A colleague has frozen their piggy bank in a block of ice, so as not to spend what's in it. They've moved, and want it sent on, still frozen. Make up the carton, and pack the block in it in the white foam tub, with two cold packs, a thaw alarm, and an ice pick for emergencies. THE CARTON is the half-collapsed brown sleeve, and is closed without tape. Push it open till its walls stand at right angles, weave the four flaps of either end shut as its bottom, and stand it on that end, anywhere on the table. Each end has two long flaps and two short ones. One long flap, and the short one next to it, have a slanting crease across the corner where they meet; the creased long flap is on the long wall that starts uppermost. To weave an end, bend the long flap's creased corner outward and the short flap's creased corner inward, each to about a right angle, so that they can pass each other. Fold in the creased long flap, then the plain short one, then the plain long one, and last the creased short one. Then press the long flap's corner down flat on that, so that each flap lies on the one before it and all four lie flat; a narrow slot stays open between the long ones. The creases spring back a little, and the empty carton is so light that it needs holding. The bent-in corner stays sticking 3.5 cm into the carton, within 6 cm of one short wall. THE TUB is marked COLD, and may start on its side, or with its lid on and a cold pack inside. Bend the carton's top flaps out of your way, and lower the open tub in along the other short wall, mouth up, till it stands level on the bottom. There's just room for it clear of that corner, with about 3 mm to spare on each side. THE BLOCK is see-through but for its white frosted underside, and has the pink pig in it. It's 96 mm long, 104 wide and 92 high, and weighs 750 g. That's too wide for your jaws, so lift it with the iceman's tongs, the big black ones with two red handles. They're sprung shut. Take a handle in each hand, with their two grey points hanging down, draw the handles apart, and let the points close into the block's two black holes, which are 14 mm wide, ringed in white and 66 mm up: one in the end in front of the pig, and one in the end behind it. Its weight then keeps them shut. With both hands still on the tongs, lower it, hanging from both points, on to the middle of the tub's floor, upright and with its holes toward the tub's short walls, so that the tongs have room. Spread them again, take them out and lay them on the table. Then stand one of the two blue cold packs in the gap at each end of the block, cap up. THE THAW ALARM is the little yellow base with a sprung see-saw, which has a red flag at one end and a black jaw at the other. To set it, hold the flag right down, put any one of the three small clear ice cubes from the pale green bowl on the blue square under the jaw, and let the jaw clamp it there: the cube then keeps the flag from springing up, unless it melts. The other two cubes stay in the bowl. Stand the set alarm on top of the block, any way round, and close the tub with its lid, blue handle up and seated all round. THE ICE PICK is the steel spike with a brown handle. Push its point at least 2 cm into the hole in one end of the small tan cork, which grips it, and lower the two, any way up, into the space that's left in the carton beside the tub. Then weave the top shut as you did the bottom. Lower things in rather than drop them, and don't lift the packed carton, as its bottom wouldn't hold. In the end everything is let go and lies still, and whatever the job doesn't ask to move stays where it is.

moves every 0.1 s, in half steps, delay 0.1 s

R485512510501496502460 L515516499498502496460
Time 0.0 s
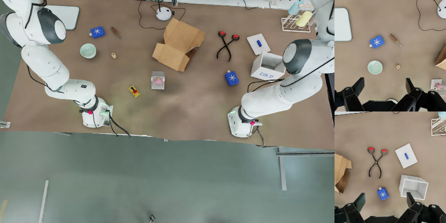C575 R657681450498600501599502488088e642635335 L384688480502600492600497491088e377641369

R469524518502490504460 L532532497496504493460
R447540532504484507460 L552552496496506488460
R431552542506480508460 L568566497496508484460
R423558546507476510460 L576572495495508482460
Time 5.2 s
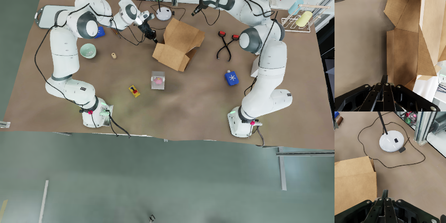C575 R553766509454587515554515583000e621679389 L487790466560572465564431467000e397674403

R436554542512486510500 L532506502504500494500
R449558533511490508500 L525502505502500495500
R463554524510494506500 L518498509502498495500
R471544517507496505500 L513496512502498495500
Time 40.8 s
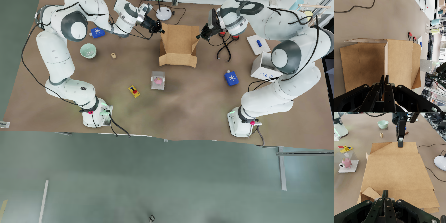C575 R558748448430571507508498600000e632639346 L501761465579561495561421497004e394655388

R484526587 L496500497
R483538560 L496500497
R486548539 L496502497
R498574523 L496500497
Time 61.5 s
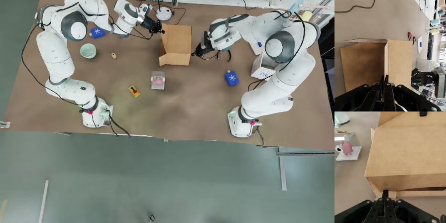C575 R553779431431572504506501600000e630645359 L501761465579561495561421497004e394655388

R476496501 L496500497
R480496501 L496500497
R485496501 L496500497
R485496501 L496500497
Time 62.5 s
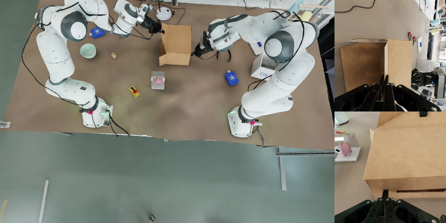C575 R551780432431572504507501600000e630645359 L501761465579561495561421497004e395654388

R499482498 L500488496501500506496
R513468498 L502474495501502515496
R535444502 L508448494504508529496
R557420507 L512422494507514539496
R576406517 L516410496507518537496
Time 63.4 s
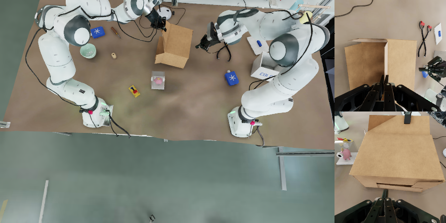C575 R562764441429570506508499600000e633641351 L504750462556582487580443483004e400652382

R571424529497498495500 L517424516509526518496
R554442517 L518440518505518511496
R548444523496498493500 L522442520507518510496
R547444530495498489500 L523446520508520512496
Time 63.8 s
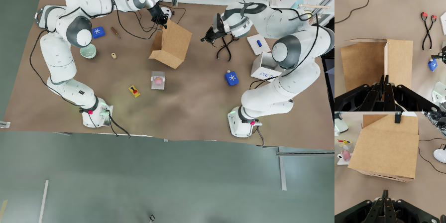C575 R568756447430571507508498600000e634639348 L505744462546588484583452472004e403653382

R549438543495498487500 L525440519508524516496
R542448530495498491500 L523446520507518510496
R537452537495498487500 L528444519507518510496
R534456545495498482500 L525448519510520511496
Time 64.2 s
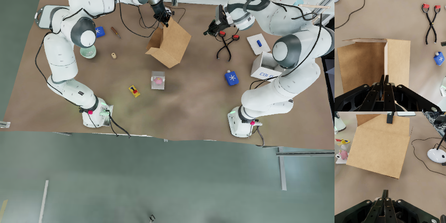C575 R572748454434575506507498600000e635640348 L507740461536592483583460462004e406656383

R531454561494498476500 L526444516510524515496
R524466546494498483500 L524450517509518509496
R518472554494498483500 L528454515509518509496
R518476562494498479500 L526460511512520510496
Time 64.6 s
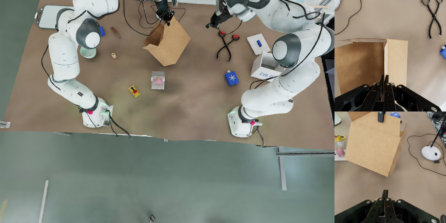C575 R574740463441581506507497600000e635641351 L509737461527595483582468452004e410659384

R518472574493498472500 L525462510514524513496
R514478558494498479500 L522462509511518508496
R512476563494498479500 L523464506511520508496
R518476567493498477500 L522466504512524510496
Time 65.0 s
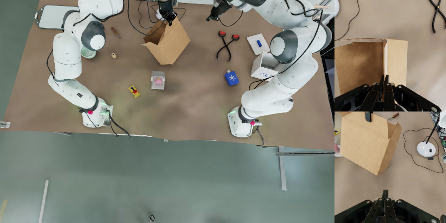C575 R574736472451587506506497600000e635644357 L512736460518597486579478443004e415662385

R520470575493498472500 L521468503515528512496
R519470573494500474500 L528466493519534515496
R518472570494500476500 L532468484522540516496
R519486546494500483500 L533468472524544517496
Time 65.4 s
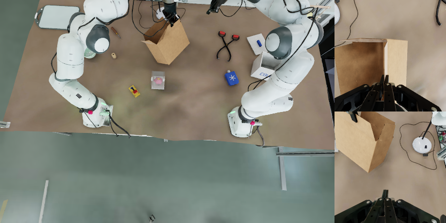C575 R574731482461592504505497600000e634648364 L515736457506600492572490431004e420665383

R521494528494500488500 L532468466527546518496
R524500512495500491500 L527468457529546517496
R526502502496500493500 L521466449529546517496
R526500498496502493500 L511470443531546516496
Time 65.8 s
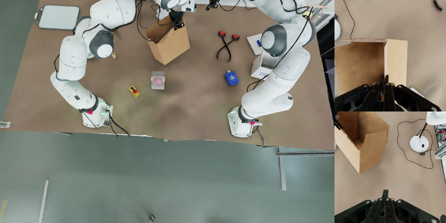C575 R574731486463593504505498600000e632651369 L521736449495600506556508417004e425664378

R527498495496500493500 L504470437532546515496
R525498496496500493500 L495472433533546512496
R525498496496500493500 L489474429535546511496
R526498494496500493500 L483478432534546510496
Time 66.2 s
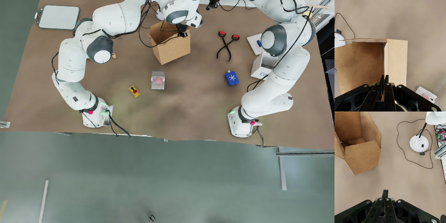C575 R574730486463593504505498600000e632652369 L526737439490597524536526410004e425659369

R526500494496500493500 L479482432536546509496
R526500494496500493500 L476486440535544507496
R526500494496500493500 L475488447536544504496
R526500494496500493500 L474492457537540502496
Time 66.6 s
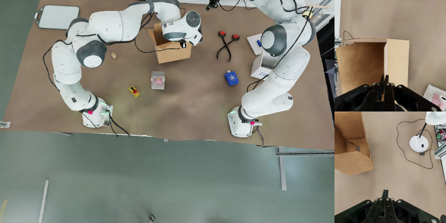C575 R574730486463593504505498600000e633652369 L527740429493590543513544411004e421652361

R526500494496500493500 L474496462536538500496
R503500483496502493500 L473506473533530499496
R477500472 L475516481530520498496
R445500458 L478514484525512496496
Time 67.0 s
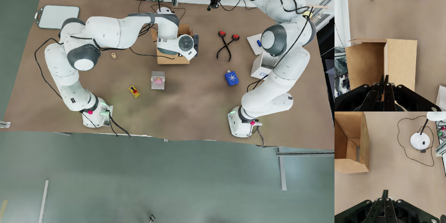C575 R575731485465594502506500600000e632652369 L526745424500581559498559419004e418648357

R429502444 L482508482522506495496
R423504436 L487500480521502496496
R445502445 L489488488516502496496
R449502443 L490486485518500495496
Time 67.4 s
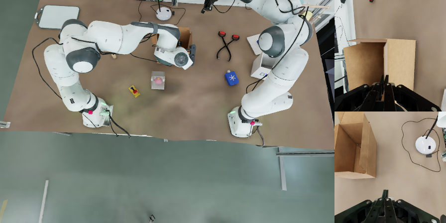C575 R562732479465594500505502600000e629651368 L525751420502575567496567426004e419648354

R449502443 L490488485521500496496
R440502436 L489494479522498495496
R452502446 L490494480518498495496
R449502443 L491498482516498496496
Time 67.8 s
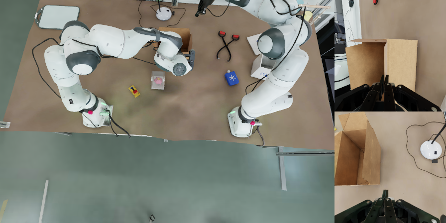C575 R552732472465594500505502600000e626650365 L525752417504567574496574433004e419648352

R446502442 L490500489514496497496
R439504437 L490502494514496497496
R452502446 L492502497510496497496
R450502445 L492500502505496497496
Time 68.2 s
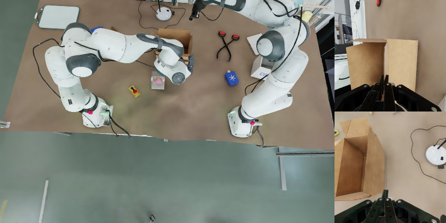C575 R542733466466594500505502600000e624648363 L524753414505562579496579438004e420648350

R449502443 L491500505
R440504439 L493498508
R453502448 L493498508
R450502447 L493498508
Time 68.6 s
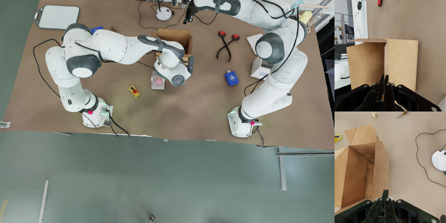C575 R532734459466594500505502600000e621648361 L524753414505561579496579439004e421648350

R450502445 L493498508
R441502441 L493498508
R455502451 L493498508
R457512455 L494498505
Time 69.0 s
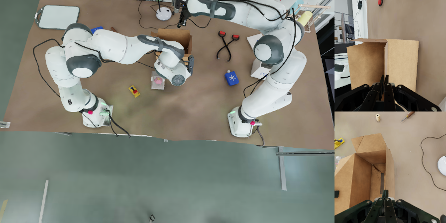C575 R522734452466594500505502600000e618648360 L524753414504561579497579439004e421648350

R459524460 L495498503
R474552475
R483576488
R495572498
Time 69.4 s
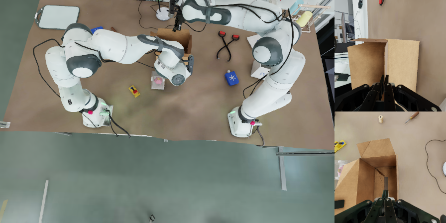C575 R517739448467594501505501600000e616649360 L524753415504561579498579439004e421648350

R499562521
R499546538
R497530564
R493522587
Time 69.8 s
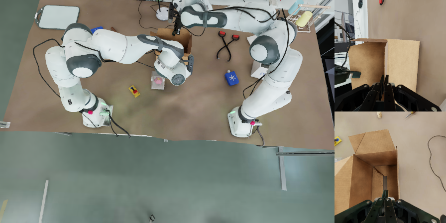C575 R517747451467595501506501600000e615652363 L524753415504561579498579439004e421648350

R489514575 L498498496
R488528564 L499498494
R488538556 L502498490
R491532540 L502498490
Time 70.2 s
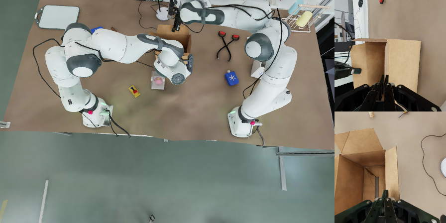C575 R516751461467594502507501600000e613657369 L523753416503561579498579439004e421648351

R494522528 L503498489
R496498500 L504498487
R499476476 L506498486
R508460449 L506498486
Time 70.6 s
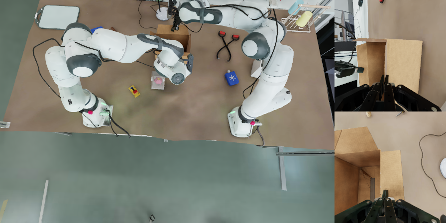C575 R515752462466594502507501600000e612659371 L523753416503561579498579439004e420648351

R519446427 L505498488
R526452428 L506498490
R553464424 L505498493
R576478425 L506498495
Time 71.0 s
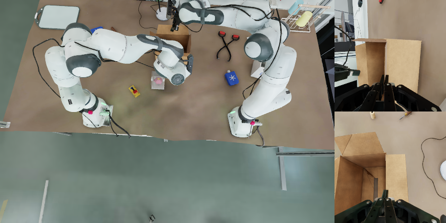C575 R516746456467594503505498600000e614654366 L523753415503561579498579439004e420648350

R587488429 L506498495
R597492430 L506498495
R601494429501498506500 L506498495
R601494426501498506500 L506498495
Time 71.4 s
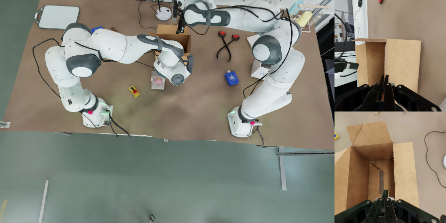C575 R527745450468595501506501600000e619647359 L523753415503561579498579439004e420648350

R582494436503498505500 L506498495
R584498444 L504498495
R588502448503498505500 L505498497
R585506455503498505500 L504496498
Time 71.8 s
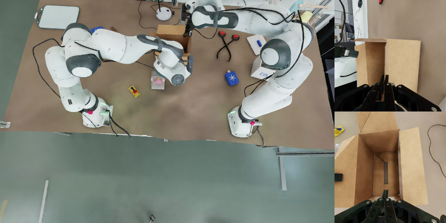C575 R538745444468595501506501600000e623642351 L523753415504561579498579439004e420648350

R585512464505500504500 L504496500
R577514470505500504500 L504496500
R567516473505500504500 L503496501
R558514477505500504500 L503496501
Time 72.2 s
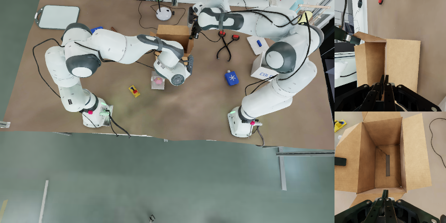C575 R548747441468595501505501600000e626640346 L523753415504561579498579439004e420648350

R548510480505500504500 L503496501
R540510482503500505500 L503496501
R537512484503500505500 L503496501
R535514485505500504500 L501496502
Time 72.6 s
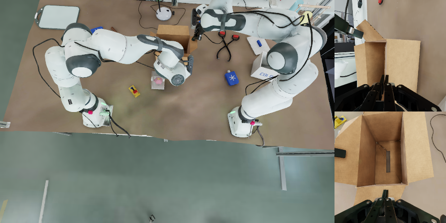C575 R551749441468595500505501600000e627639345 L523753414504561579498579439004e420648350

R533514485505500504500 L501496502
R532514484505500504500 L501496502
R532514484 L501496502
R530510485 L501496502
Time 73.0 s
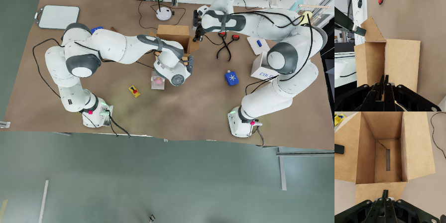C575 R553752440468595501505501600000e627639345 L523753414504561579498579439004e420648350

R528506484 L501496502
R524504486 L501496502
R521500485 L501496502
R520500486 L501498502
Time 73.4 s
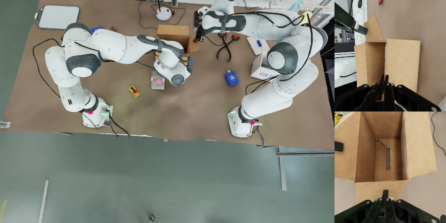C575 R554752440468595501505501600000e627639344 L523753415504561579498579439004e420648350

R520500486
R520500486
R520500486
R520500486
R520500486
R515500486
R508500489
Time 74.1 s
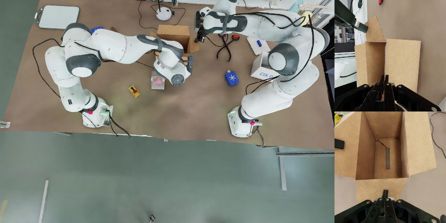C575 R557752439466594502505500600000e628638343 L523753415504561579498579439004e420648350

R499500494
R493500499
R492500502
R493500504
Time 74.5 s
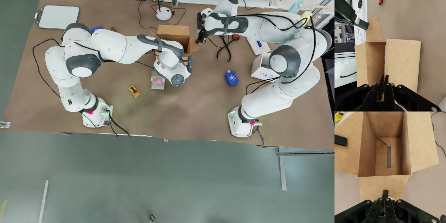C575 R557752438466594503505499600000e628638341 L523753415504561579498579439004e420648350

R494502505
R496502505
R496502505
R496502505
R496502505
R496502505
R496502505
R496502505
R496502505
R496502505
R498478505 L501500502501500502527
R501454506 L501500502501500502527
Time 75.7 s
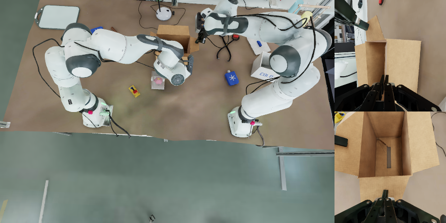C575 R557752438466594503505499600000e628638340 L523753415504561579498579439004e420648350

R510426502498502501500 L501500502501500502527
R520406494497504499500 L501500502501500502515
R526404489496506497500
R552418478493518495500 L500488487
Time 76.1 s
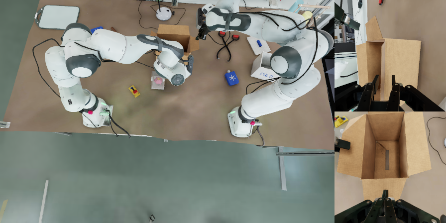C575 R558743440465594503505498600000e629637337 L523753415504561579498579439031e420648350

R575440471489528492500 L501476470
R571462473490528494500 L500476469
R586482470489532492500 L497466459499500498500
R594492464488536490500 L492460453498498496500
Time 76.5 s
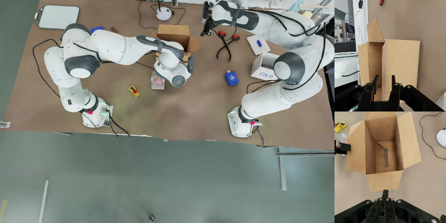C575 R567735439467594504519502598000e631635330 L524749410504561579498579439031e419647348

R592496460488536490500 L488462454
R600496458487540488500 L477462460497492490500
R606492457487542488500 L467466470495486485500
R600492458489540488500 L462472479495484482500
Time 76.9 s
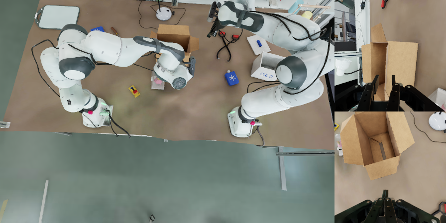C575 R577736436470595505534506594000e632634325 L524743405503562578502578438031e416645346

R604492458491540487540 L454476490494478476500
R609492458491542487540 L450478494493474472500
R603494459491538487540 L451484496493476472500
R609494458490540485530 L449482501492474471500
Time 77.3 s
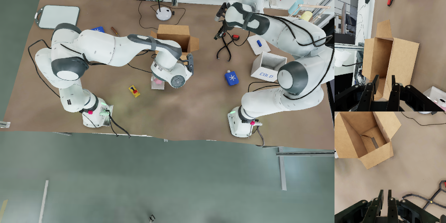C575 R589736434472596506551510585026e632634318 L519739404502564577517575437031e411642344

R613494458492540484518 L448482504493474468500
R605494460492538484506 L453486504491476469500
R607494459492540484500 L454486503491476469500
R610492455492542484500 L453486504490476467500
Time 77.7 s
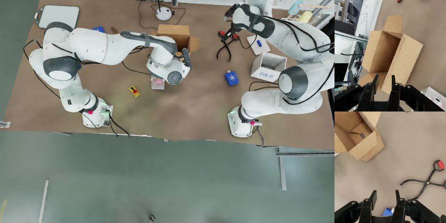C575 R602736431477597507566511574044e633634313 L514735404501566575534570437031e406640343

R602492457493538486500 L457488504493478468500
R606492457493540486500 L456486502492476466500
R610492455493542486500 L453486501492474466500
R602492457494540488500 L458486501491476469500
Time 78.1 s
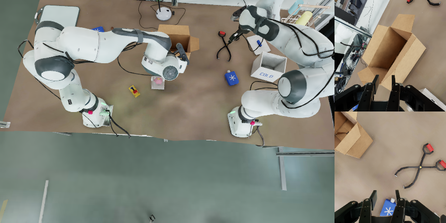C575 R614736428481598508580510560044e632635308 L509732405501569572551562440031e400637342

R605492455494540488500 L456484502491474469500
R607492454494542488500 L455484505490474467500
R599492456494540488500 L459486503494476470500
R601496455494540488500 L457486504493474468500
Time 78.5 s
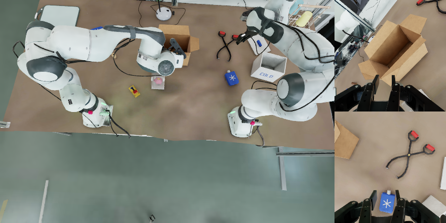C575 R628736425485598510590510543044e631636304 L504729405502572570566552445031e394636340

R604498454494542488500 L454484503493472468500
R596500455494540488500 L459486503492474471500
R598504455495542487500 L457484504492474471500
R601508455496544488500 L455482505493472468500
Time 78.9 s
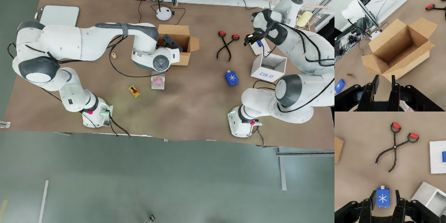C575 R640737422489599510597508525044e630636302 L499726406502574567578541453031e388635338

R591510458496538488500 L460486505494474470500
R595516461498540487500 L457484504494472470500
R596522464500542487500 L454484503494470470500
R588522466500540487500 L459486503493474472500
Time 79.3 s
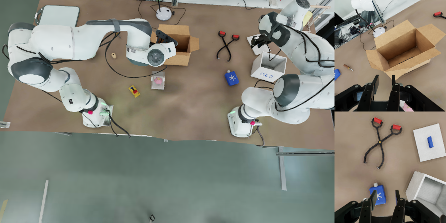C575 R652740419493599510600506506044e628636301 L494723406502576564589528463031e382634336

R590526465501540488500 L459484503492472471500
R592530464501542488500 L458484506492470471500
R588528466501540488500 L461484507494472471500
R581544470499536489500 L459484507494472471500
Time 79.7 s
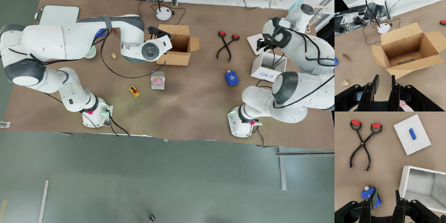C575 R664745416498599512599504486044e627636303 L489719407503579561595516475031e377634334

R573560476499532489500 L460484505494470471500
R565568483497528490500 L459486503494470474500
R549576491496520493500 L454480506492466471500
R535578498495514496500 L449478506491462469500
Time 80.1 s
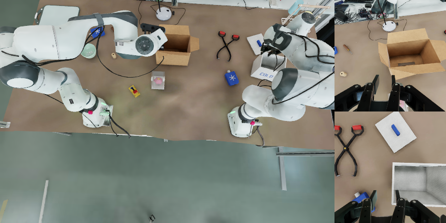C575 R672753413502599513596502472044e628636306 L485716407504581558599504488031e372634332

R522556500495508496500 L442474509492458466500
R518536500495504496500 L439470508492454466500
R514516497495504496500 L437470508492452466500
R514504497497502495500 L436470506490452467500
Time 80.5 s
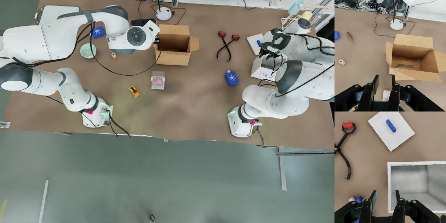C575 R674760413502599513595502470044e630635311 L479712408505584554599488509031e365635329

R514500497496502493500 L436470506491452469500
R514500497496502493500 L435472509491450469500
R513500495497502495500 L435472509490450471500
R512500496497502495500 L437472508490450471500
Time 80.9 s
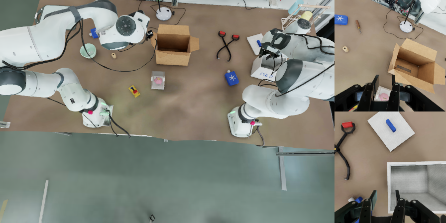C575 R674760413502599513595502470044e630635311 L471707409506587549591475532031e359636326

R512500496497502495500 L437472508490450471500
R512500496497502495500 L437472508491448473500
R512500496497502495500 L437474508491448473500
R512500496497502495500 L437474508489446474500
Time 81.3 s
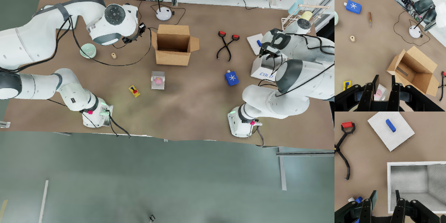C575 R674760413502599513595502470044e630635311 L464702409507589545577467554031e354638322

R510500497 L437472509490446476500
R506500499 L437472509490446476500
L440468510490446476500
L440466510490446476500
